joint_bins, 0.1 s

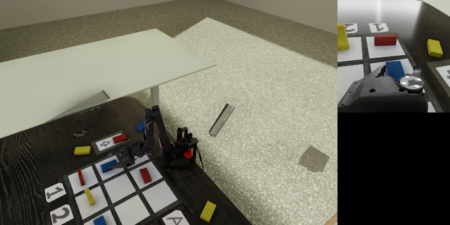R joints 16 12 74 -62 -78, 224 -72 35, 87 -25 -42, -21 -97 13, 45. Camera 278 481 703, -36 -68 -64, -88 47 0

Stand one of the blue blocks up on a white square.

128 140 124 121 128 102
